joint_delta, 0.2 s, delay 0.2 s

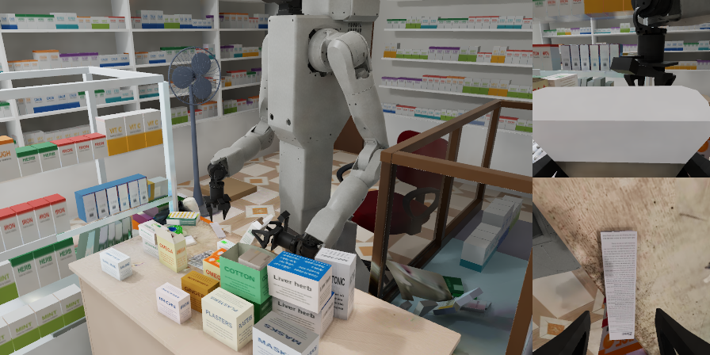R joints 1 -16 32 95 73 -45 82, 390 -80 68, 1 0 -100, 97 -23 1, 51. L joints -20 10 5 -74 25 -38 80, 336 164 110, 44 -88 18, -90 -44 0, 69. Torso joints -144. Base. Head 0 66. Camera 1055 1335 813, -51 -79 -34, -84 54 0

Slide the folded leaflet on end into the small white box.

R500505498480489513479501 L500500500500500500500497 B500500500 E500500
